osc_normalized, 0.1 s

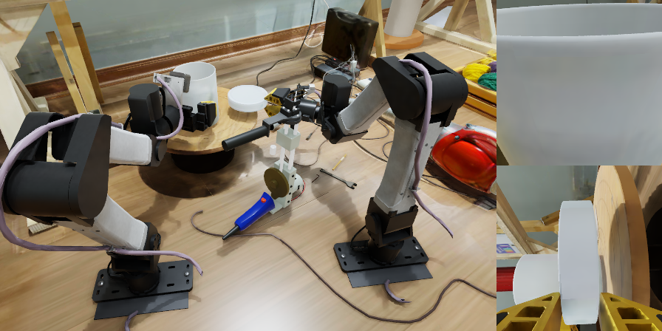R 384 -64 186, 53 85 -3, -4 -1 -100, 24. L 360 138 218, 86 -50 -8, -50 -87 2, 92. Camera -339 86 615, 74 -10 -67, -13 -99 0

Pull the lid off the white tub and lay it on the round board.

[0.000, 0.000, -0.024, 0.000, 0.000, 0.000, 0.72, -0.001, -0.001, 0.002, 0.000, 0.002, -0.005, -0.75]
